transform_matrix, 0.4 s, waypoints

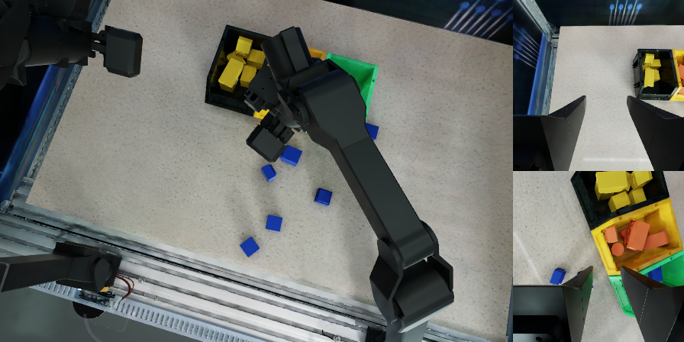R 390 8 156, 27 18 -94, 89 -41 18, 33. L 394 323 262, 56 -1 -83, -2 -100 0, 49. Camera 150 0 750, 19 5 -98, 26 -97 0
right matrix: 0.353 0.895 0.273 0.390 0.894 -0.408 0.184 0.008 0.276 0.180 -0.944 0.156; gripper: 0.033
left matrix: 0.827 -0.017 0.562 0.394 -0.016 -1.000 -0.006 0.323 0.562 -0.004 -0.827 0.262; gripper: 0.049

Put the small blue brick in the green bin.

right matrix: 0.705 0.710 0.002 0.302 0.710 -0.705 0.011 0.011 0.009 -0.006 -1.000 0.054; gripper: 0.037
left matrix: 0.826 -0.018 0.564 0.394 -0.018 -1.000 -0.006 0.323 0.564 -0.005 -0.826 0.262; gripper: 0.050
